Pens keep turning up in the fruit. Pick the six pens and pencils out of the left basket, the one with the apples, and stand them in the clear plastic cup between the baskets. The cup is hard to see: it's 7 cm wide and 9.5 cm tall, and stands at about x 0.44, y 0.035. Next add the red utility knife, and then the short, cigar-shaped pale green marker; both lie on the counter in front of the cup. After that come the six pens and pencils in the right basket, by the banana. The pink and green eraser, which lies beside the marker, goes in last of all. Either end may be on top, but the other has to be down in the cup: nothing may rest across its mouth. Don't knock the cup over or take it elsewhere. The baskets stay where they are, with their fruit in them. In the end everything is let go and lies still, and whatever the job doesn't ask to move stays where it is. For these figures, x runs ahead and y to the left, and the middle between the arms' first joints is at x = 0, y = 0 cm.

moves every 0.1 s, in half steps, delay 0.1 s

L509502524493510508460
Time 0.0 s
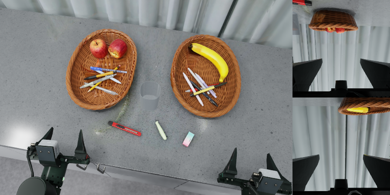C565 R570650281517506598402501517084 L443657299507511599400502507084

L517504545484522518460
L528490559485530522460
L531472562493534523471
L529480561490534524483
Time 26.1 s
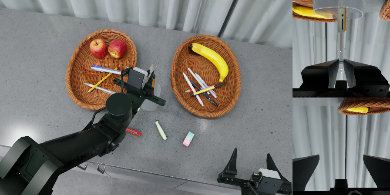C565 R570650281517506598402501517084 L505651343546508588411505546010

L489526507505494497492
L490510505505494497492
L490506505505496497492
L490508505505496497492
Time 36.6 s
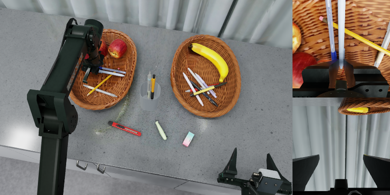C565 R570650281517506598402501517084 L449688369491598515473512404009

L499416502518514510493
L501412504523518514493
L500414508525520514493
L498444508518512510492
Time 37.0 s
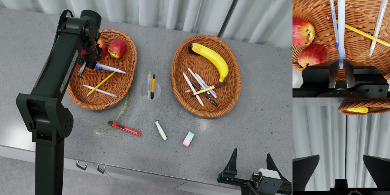C565 R570650281517506598402501517084 L450674369488596525465520408009

L498474508509506505492
L496494505
L499498504
L499496504
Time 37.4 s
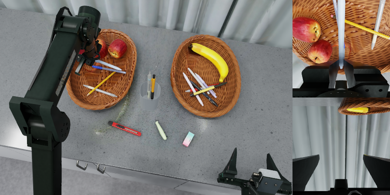C565 R570650281517506598402501517084 L450669370487594531461524411009

L499496504
L497494503
L497496503
L499496502
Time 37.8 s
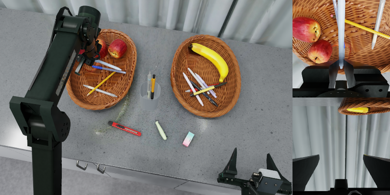C565 R570650281517506598402501517084 L450669370486594531460524411009

hold
hold
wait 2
L516488490513508506492
L529474480524518512492
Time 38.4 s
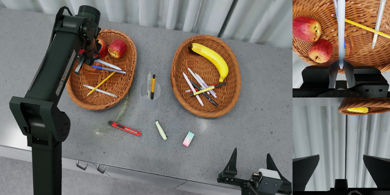C565 R570650281517506598402501517084 L449669369485594532459524412009

L544458480535526515492
L547454485539528515492
L540460485537526516492
L538460485535526515492
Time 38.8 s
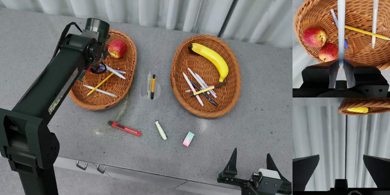C565 R570650281517506598402501517084 L457663364484585550445534424009

L541458483537526516492
L541456482537526516492
L544456480537526516492
L542456480535526515492
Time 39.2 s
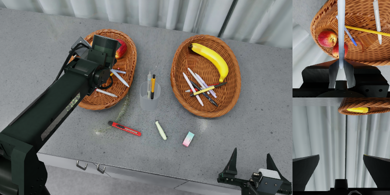C565 R570650281517506598402501517084 L464657359486571569429542443009

L542456480536526513492
L543456478538526514492
L543454478537526516492
L545452476537526516492
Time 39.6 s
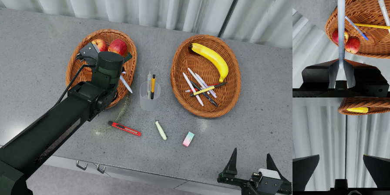C565 R570650281517506598402501517084 L471651354492554584418544464009

L543452476537526516492
L544454474537528516492
L544452474537528516492
L546452473536528513492
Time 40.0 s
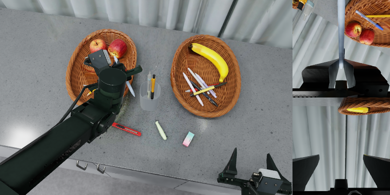C565 R570650281517506598402500517084 L479644349502536593409539487009

L549452471536530513492
L549452469536530513492
L549452469537530516492
L550452468537530516492
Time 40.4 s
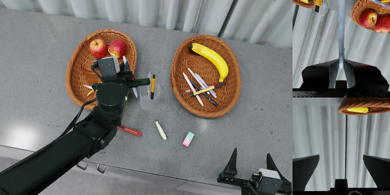C565 R570650281517506598402501517084 L486638345515517597405531509009

L552452468537530516492
L553452471538532514492
L557458478538532514492
L562464484537532516492
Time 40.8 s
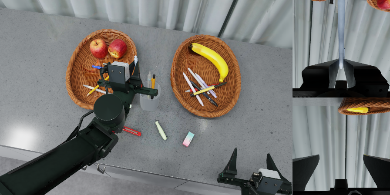C565 R570650281517506598402500517084 L495631341530499595406517530009

L566488502527524513492
L567508519518516508492
L548508515512510502492
L526522504507508498492
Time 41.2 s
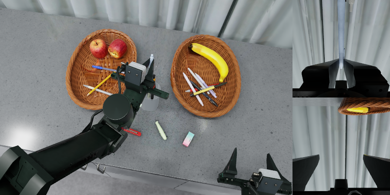C565 R570650281517506598402501517084 L506632343541491591409505541009

L515536498507506498492
L512558495504506499492
L511566493503506499492
L509556492503506497492
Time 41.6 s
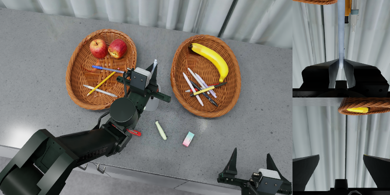C565 R570650281517506598402501517084 L508642344541489590409504542009

L509544492505506497492
L509534492505506497492
L507516490503506497492
L507514490503506499492
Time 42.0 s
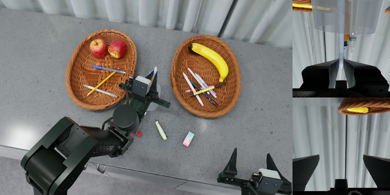C565 R570650281517506598402500517084 L508652345541489590409505542009

L507514492503506499492
L507520492
L507514492
L507512492
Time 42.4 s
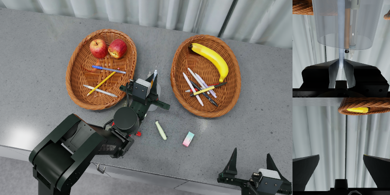C565 R570650281517506598402500517084 L508655345542488590410505542009

L507512492
L507512492
L507510492
L507504492
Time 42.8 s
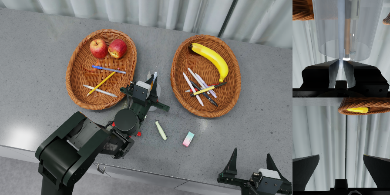C565 R570650281517506598402500517084 L508658345542489590410505542009

L507498492
L507494492
L507496492
L504498493
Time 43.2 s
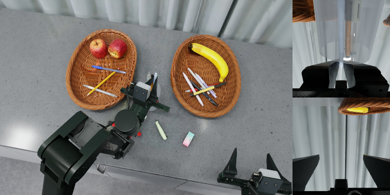C565 R570650281517506598402500517084 L509658344542488590410505543009

L501498496
hold
hold
hold
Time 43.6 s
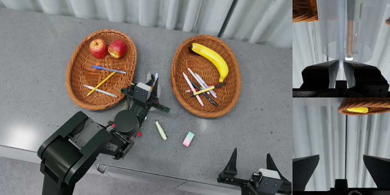C565 R570650281517506598402500517084 L509658344544488589411504545009

hold
L500500500500500500520
L500500500500498500520
L500500500500498500516
hold
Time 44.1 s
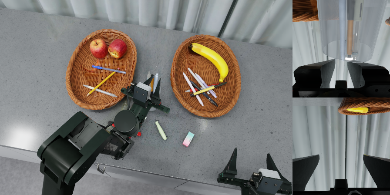C565 R570650281517506598402500517084 L509658343544488589411504545027

hold
hold
hold
L485482474499502504500
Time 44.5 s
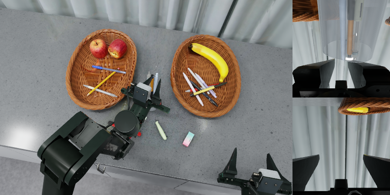C565 R570650281517506598402500517084 L509658343543488589410505544028

L470464449498506508500
L466466460496512520500
L467488483490518532500
L470512509485520539500
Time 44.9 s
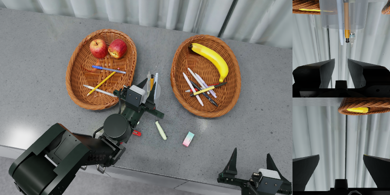C565 R570650281517506598402500517084 L504651337548491587412499548028

L475524519485522541500
L479528527485522541500
L481522528487524540500
L481520528488524538500
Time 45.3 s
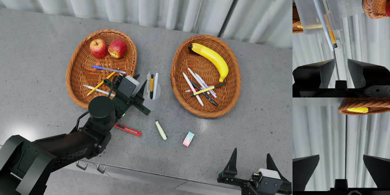C565 R570650281517506598402500517084 L497654341557511581420484558028

L481520528488524538500
L479520527488522538500
L477518526488522538500
L478518524486524538500
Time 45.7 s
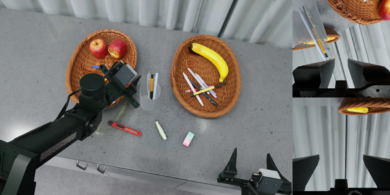C565 R570650281517506598402500517084 L493656347562531572433472569028

L478520524486524538500
L476524524486524538500
L476524524486524538500
L476522522486524538500
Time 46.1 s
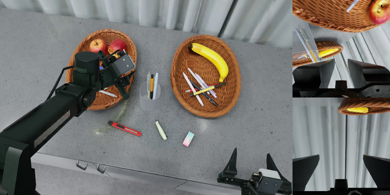C565 R570650281517506598402500517084 L488659353561550561451463579028

L474520521486522538500
L474520521484522537500
L470524522484522537500
L471528520484522537500
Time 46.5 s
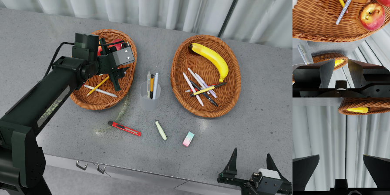C565 R570650281517506598402500517084 L483662360553570548473461588028

L471530518486522538500
L474534515486520538500
L473538512484520537500
L478542510484520537500
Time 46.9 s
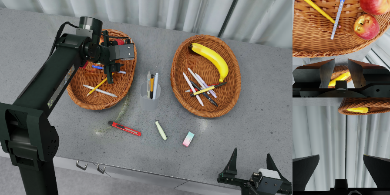C565 R570650281517506598402500517084 L478666365542583538491462592028

L482544505482522536500
L487546500483522534500
L489546496483520533500
L492534491488514524500
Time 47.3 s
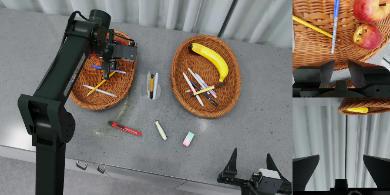C565 R570650281517506598402500517084 L474674368524594526512471595028

L495530490491510516500
L498524493493506508500
L499524496494506506500
L502522494494506506500
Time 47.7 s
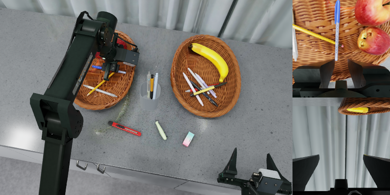C565 R570650281517506598402500517084 L473678367517596522518475595028

L502520494494506506500
L502520494494504506500
L500522494494504506500
L500518494494504505500
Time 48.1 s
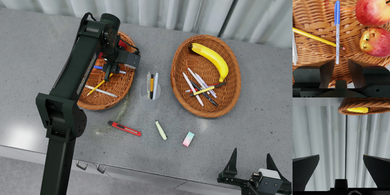C565 R570650281517506598402500517084 L473681367513597520522478595028

L502510494
L502506494
L502504492
L502504492
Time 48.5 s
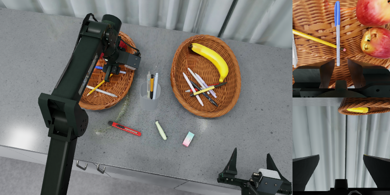C565 R570650281517506598402500517084 L473682367512597519523478595028

L502506494
L502506494
L503504497
hold
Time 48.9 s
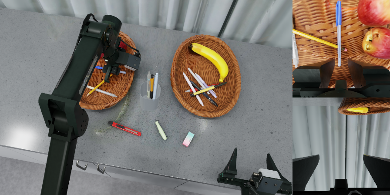C565 R570650281517506598402500517084 L473682367512598518524480595028

hold
hold
hold
hold
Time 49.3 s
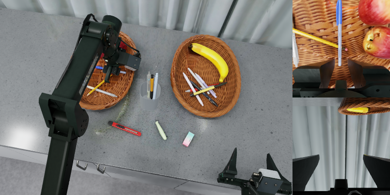C565 R570650281517506598402500517084 L473683367512598518524480595028

hold
L500506500
L500512500
L500514500
L499510502
L499508504
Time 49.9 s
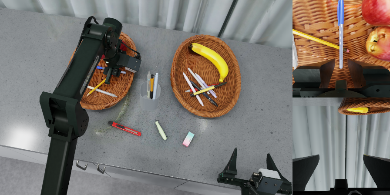C565 R570650281517506598402500517084 L474686366512598517524481595028

L499510504
L499510502
L499510502
L499508502
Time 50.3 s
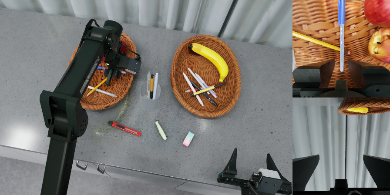C565 R570650281517506598402500517084 L474688366512598517524481595028

L499504502
hold
L499494502
L499494502
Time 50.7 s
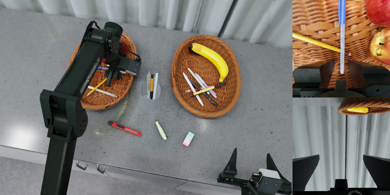C565 R570650281517506598402500517084 L474690366512598517524481595028

L497494501
L497496501
hold
hold
hold
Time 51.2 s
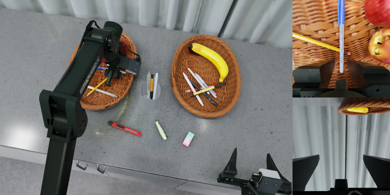C565 R570650281517506598402500517084 L474689367513598518524480595028

hold
L500502500500498500472
L500500500500498500472
L500500500500500500485
L500498500500500500494
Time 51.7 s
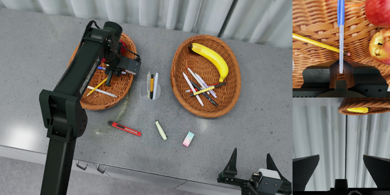C565 R570650281517506598402500517084 L473689367512598518524480595008

L500498500500500500494
L500498500500500500494
L500470500501498498494
L500442500
L503428499504492489494
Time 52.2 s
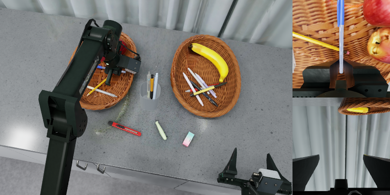C565 R570650281517506598402500517084 L474685367513597519523479595007

L500434494502486482494
L500434494501482475494
L501428498504482474494
L503454499503488484494
